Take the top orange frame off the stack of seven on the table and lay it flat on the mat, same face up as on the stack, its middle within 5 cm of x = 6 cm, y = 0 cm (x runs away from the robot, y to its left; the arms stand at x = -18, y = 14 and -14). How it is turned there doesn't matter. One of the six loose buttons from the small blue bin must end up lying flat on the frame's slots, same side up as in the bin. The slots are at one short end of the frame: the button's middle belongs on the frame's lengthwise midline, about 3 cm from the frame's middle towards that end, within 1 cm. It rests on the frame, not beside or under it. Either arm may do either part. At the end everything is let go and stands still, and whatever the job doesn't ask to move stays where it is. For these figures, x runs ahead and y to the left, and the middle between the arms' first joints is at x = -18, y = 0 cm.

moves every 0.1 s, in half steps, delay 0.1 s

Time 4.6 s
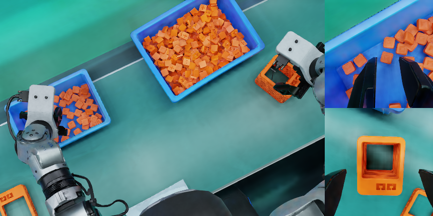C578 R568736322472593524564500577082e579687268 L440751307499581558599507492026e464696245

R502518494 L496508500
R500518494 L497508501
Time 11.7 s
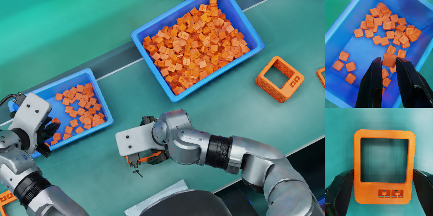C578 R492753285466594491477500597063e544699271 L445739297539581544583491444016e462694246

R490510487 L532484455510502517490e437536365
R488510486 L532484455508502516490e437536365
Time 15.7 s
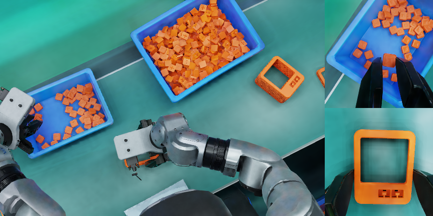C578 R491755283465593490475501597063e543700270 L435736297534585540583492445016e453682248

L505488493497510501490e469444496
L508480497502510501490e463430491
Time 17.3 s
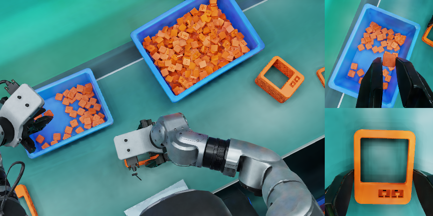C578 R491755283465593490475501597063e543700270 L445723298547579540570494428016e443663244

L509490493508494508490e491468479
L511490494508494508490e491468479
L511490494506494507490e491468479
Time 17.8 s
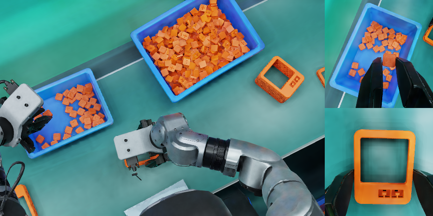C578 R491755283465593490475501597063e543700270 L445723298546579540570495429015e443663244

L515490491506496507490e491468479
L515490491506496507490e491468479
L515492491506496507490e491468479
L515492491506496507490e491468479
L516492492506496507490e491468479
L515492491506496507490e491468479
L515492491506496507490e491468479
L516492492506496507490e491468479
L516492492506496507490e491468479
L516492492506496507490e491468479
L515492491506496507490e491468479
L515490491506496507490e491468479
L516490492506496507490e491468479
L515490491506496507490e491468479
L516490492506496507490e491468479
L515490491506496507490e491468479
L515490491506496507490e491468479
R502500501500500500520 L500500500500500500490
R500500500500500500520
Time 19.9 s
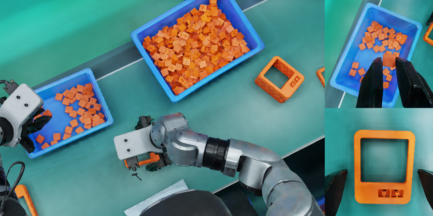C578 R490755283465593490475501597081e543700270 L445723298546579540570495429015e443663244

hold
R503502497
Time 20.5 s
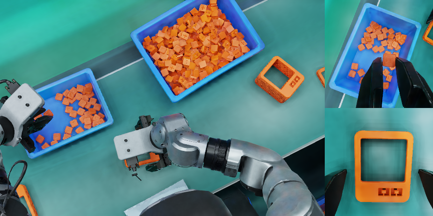C578 R491752283465593491476500597081e545699270 L446724298549579536564495423015e444665245

R525426508 L515500495503536503490
R525436508 L512498496503528503490
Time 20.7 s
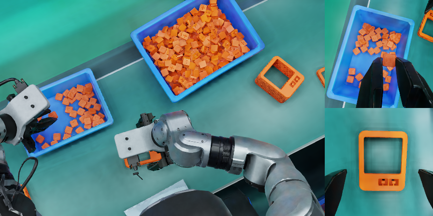C578 R493746284465593491476500597081e547698272 L448725297553580530555495417015e446668247

R538458512498506504500 L519500495503526503490
R555474519500512506500 L529504493503526503490
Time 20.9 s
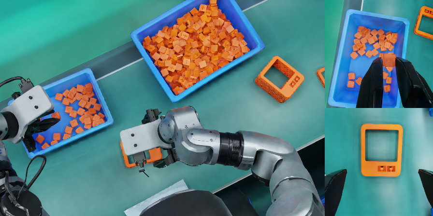C578 R496742284465593491476500597081e551697273 L450725297554580527549496413015e447669248

R567482526500516506500 L537508489501528503490
R565482525501516509500 L542508487501530503490
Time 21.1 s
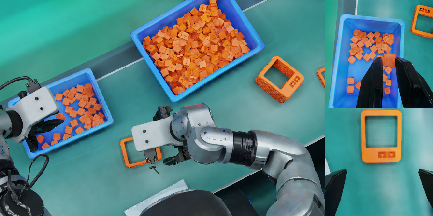C578 R504741287464593493481500598081e557696273 L453726295556580522541496409015e447669248

R567484526501518509500 L542506492503530503490
R567486526501520509500 L542506492501530503490
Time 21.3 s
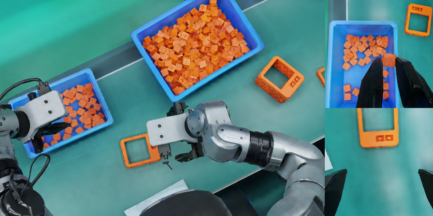C578 R511741288463593494487501599081e563696270 L456727294557580518533497406015e448669249

R566486529503520508500 L544508492501530503490
R569488533503522508500 L542506492504530502490
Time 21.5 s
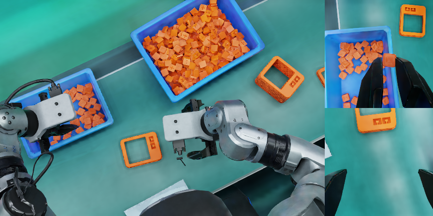C578 R517740290461592496493501600081e568695267 L460728294558581513525497403015e448669250

R569488533503520508500 L543506490504530502490e518490520
R570486534503522508500 L545506491502530501490e521492522
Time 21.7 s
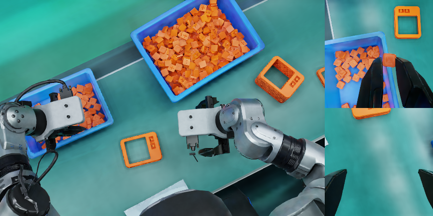C578 R523740291460592498499501600081e573694264 L463729292558582507515498401015e450669251

R573486533503522508500 L546504493503528499490
R573488533503522508500 L542506492503528499490
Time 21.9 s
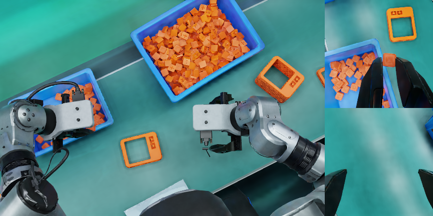C578 R530739293458591501505501600081e577693261 L468730291558581502506498400015e452668253

R576490536503522508500 L554510490503530499490
R579490535502522505500 L564518487502534501490
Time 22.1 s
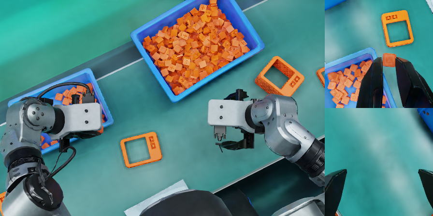C578 R536739295456590504511501599081e580691258 L472731290559581498498499400015e454669254

R566490529502518505500 L551518487500528500490
R553490524503514503500 L550524488500522500490
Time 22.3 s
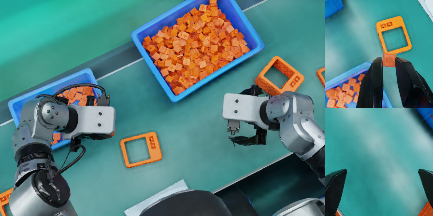C578 R542739298456589507517501599081e582690256 L478733289559581492488499401015e456670256

R547492522503512503500 L554534485500518500490
R547494517501512503500 L561538484502518501490
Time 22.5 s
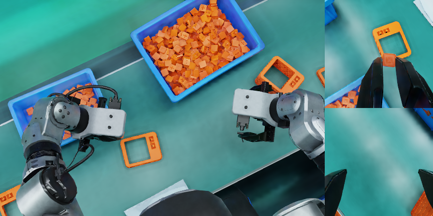C578 R545738299455589509520500598081e583689255 L483736288558581489483499402015e458671257

R534496512499510502500 L538526488500512500490e529506514
R520496508500506500500 L529526488e527508513
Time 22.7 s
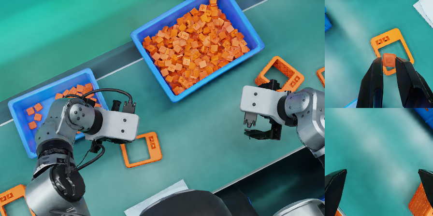C578 R548738300454588510523500597081e584689254 L487739286556581485477498403015e461673258

R513498505 L528524494
R511496505 L528526496
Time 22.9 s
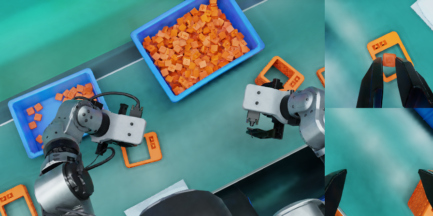C578 R548738301454588510523501597081e584689254 L489741286557581485476499403015e463674259

R509496504 L526522496
R509496504 L520516498
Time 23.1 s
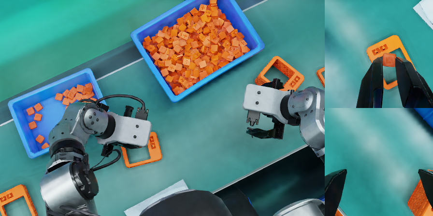C578 R549738301455588511523500597081e584689254 L492744285557581485476498403015e464675259

R506498500 L514512502
R504500500 L512512498
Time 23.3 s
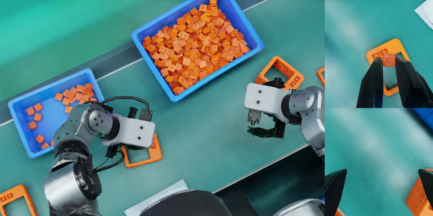C578 R549738301455588511524500597081e584688254 L493745285557581485477499403015e465676259

L510512498
L509510499
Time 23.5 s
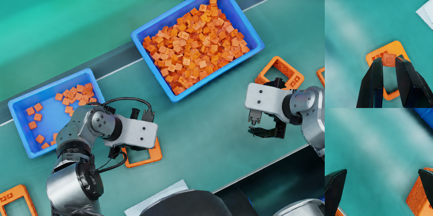C578 R549738301455589511524500597081e584688254 L494746285557581486477499403015e466676259

L507510499
L507508499
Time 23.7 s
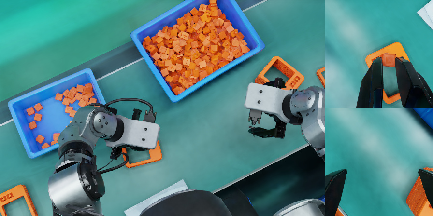C578 R549738301455589511524500597081e584688254 L495746285558581486477499403015e466677259

L507508499
L507508499
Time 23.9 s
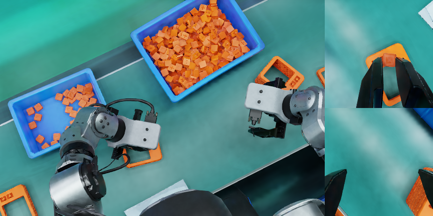C578 R549738301455589511524500597081e584688254 L496747285558580486477499403015e467678259

L503506499
hold
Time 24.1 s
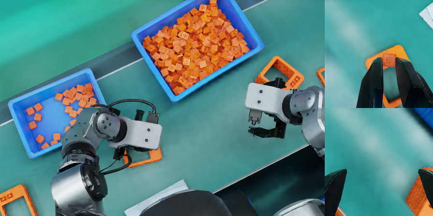C578 R549738301455589511524500597081e584688254 L496748285558581486477499403015e467678259

hold
hold
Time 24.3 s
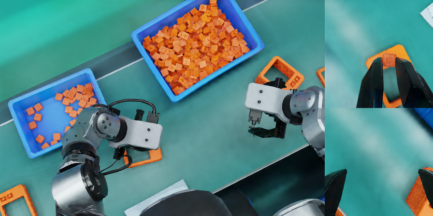C578 R549738301455589511524500597081e584688254 L496748285558581486477499403015e467678259

hold
L501512498499492502490
L503520499499486502490
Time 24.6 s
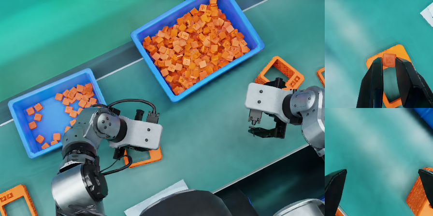C578 R549738301455589511524500597081e584688254 L496748285557581487479500402015e467678259

L503524497498484499490
L503518497498490499490
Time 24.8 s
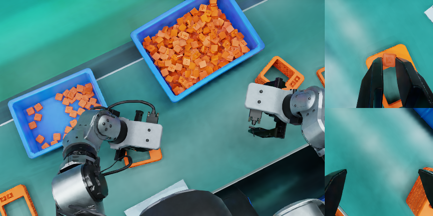C578 R549738301455589511524500597081e584688254 L496750284558581489483499401015e467679259

L504514502500492500490
L502510505503490499490
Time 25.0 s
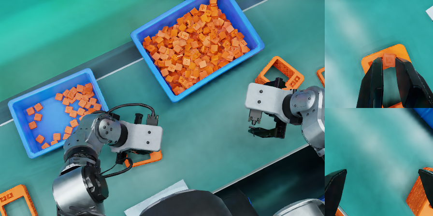C578 R549738301455589511524500597081e584688254 L496752284558581490485498401015e467680258

L500514504503490499490
L501516503501490498490
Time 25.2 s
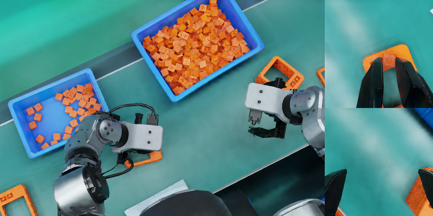C578 R549738301455589511524500597081e584688254 L497753284558581492488499401015e467681258

L501512503500492500490
L502506505500494500490
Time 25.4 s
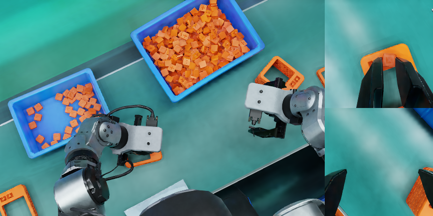C578 R549738301455589511524500597081e584688254 L496754284559581492488499401015e467682258

L500504504500494500490
L500504506500494500490
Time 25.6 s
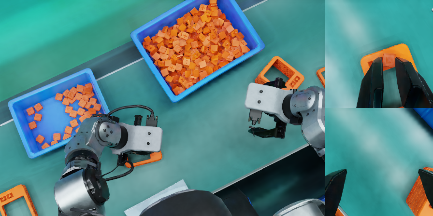C578 R549738301455589511524500597081e584688254 L496754284558581492488499401015e467682258

L500504504500494500490
L500504504502494501490
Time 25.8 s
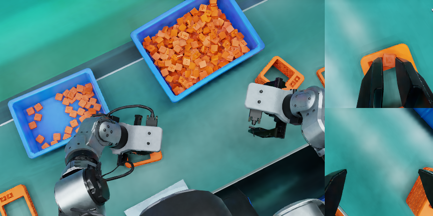C578 R549738301455589511524500597081e584688254 L496754284558581492488498401015e467682258

L500504504502494501490
L502504505500494500490
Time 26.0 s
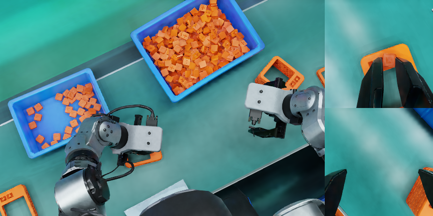C578 R549738301455589511524500597081e584688254 L497754284559581492489499401015e467682258

L500504504
L500504504
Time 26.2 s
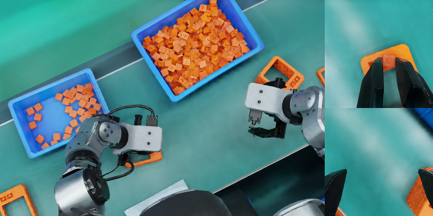C578 R549738301455589511524500597081e584688254 L497754284558581492488498401015e467682258

L500504504502494501490
L500504504502494501490
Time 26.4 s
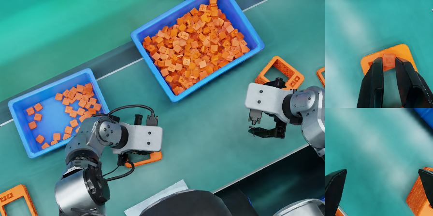C578 R549738301455589511524500597081e584688254 L497754284558581492488498401015e467682258

L501502503
L500502500
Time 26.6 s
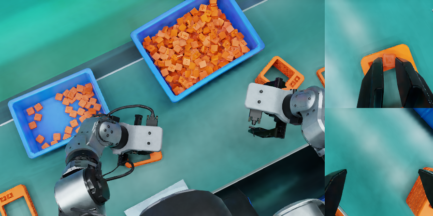C578 R549738301455589511524500597081e584688254 L497754284558581492489499401015e467682258

L500502500500496500514
L500502500500496500512
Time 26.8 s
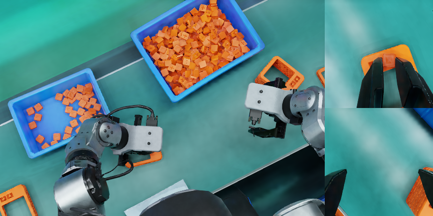C578 R549738301455589511524500597081e584688254 L497754284558581494491499400017e467682258

L500500500500498500508
hold
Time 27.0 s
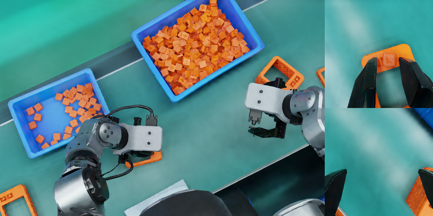C578 R549738301455589511524500597081e584688254 L496754284558581494491499400025e467682258

hold
hold
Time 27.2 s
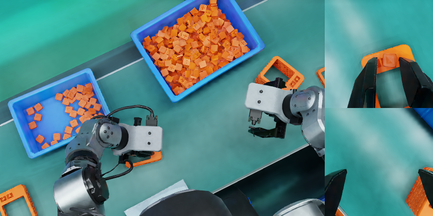C578 R549738301455589511524500597081e584688254 L497754284559581494492499400025e467681258

L501488498500510500500
L499474497500520500500
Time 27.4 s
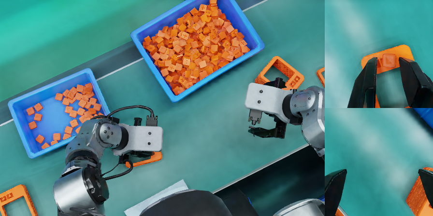C578 R549738301455589511524500597081e584688254 L497754284558581494491499400025e467681258

L497458501500528500508
L495452502500530500508
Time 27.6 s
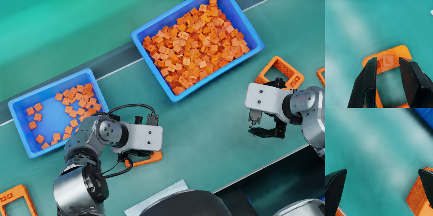C578 R549738301455589511524500597081e584688254 L497750284558581489483499402029e467679259

L480446507500524500526
L466442510503518499522
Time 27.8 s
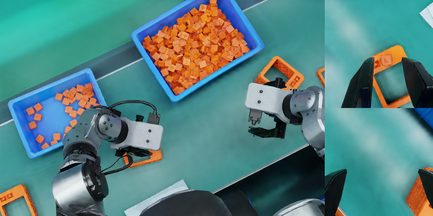C578 R549738301455589511524500597081e584688254 L495746284556581484474498403043e466677260

L460446512501510498531
L463452511501504498522
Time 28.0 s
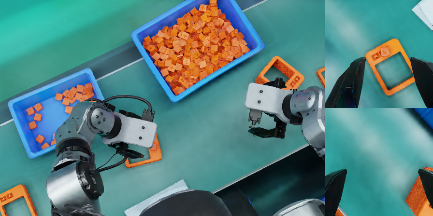C578 R549738301455589511524500597081e584688254 L491741285555582481470498405063e465674260

L480470511502500496511
L494482510
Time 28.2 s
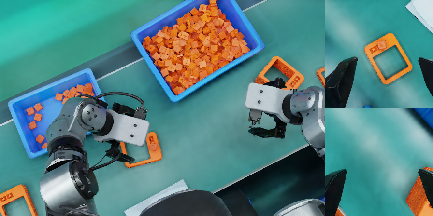C578 R549738301455589511524500597081e584688254 L488739285555582481470497405074e463673260

L504492506
L502494505
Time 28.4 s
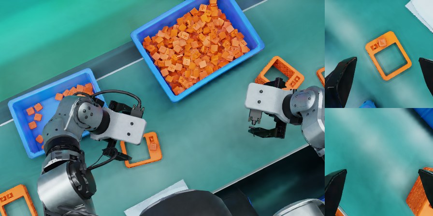C578 R549738301455589511524500597081e584688254 L488738285555581481470498405074e463673259

L502496505
L502496505
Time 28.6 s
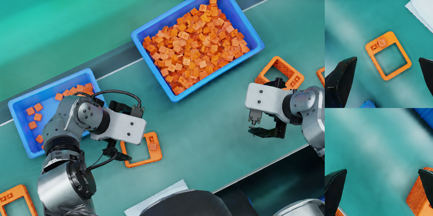C578 R549738301455589511524500597081e584688254 L488738286555581481470498405074e463673259

L502496505
hold
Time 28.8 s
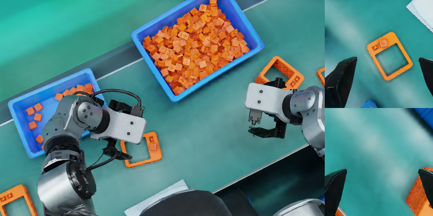C578 R549738301455589511524500597081e584688254 L488738286556581481470499405074e463673259

hold
hold
